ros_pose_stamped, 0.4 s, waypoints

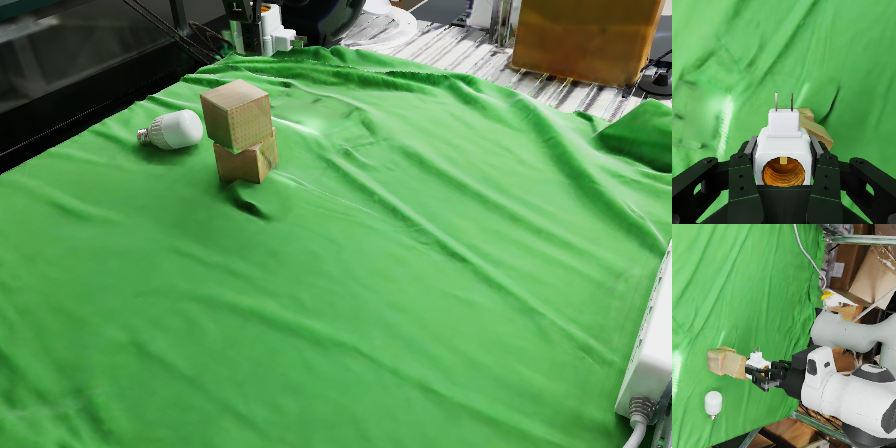R 557 87 190, 0 2 -100, -97 -23 0, 41. Camera 69 -334 418, 65 44 -62, 54 -84 -3
pose: {position: {x: 0.5570, y: 0.0874, z: 0.1896}, orientation: {x: -0.785, y: 0.619, z: 0.008, w: 0.006}}
gripper: {position: 0.0415}

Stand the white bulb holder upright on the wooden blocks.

pose: {position: {x: 0.5272, y: 0.1161, z: 0.1804}, orientation: {x: -0.788, y: 0.616, z: 0.003, w: -0.002}}
gripper: {position: 0.0019}
